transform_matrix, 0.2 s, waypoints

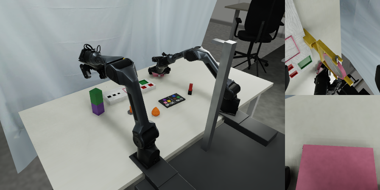R 596 -269 14, 62 -35 -70, -49 -87 0, 99. L 505 206 222, 52 -60 -61, 75 -3 66, 95. Camera -481 634 722, 69 -48 -54, -58 -82 0
right matrix: 0.613 -0.493 0.617 0.596 -0.348 -0.870 -0.350 -0.269 0.709 0.000 -0.705 0.014; gripper: 0.099
left matrix: 0.413 0.750 0.517 0.505 0.803 -0.031 -0.595 0.206 -0.430 0.661 -0.615 0.222; gripper: 0.095

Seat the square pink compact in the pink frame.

right matrix: 0.612 -0.493 0.618 0.596 -0.348 -0.870 -0.349 -0.269 0.710 -0.002 -0.704 0.014; gripper: 0.068
left gripper: 0.096
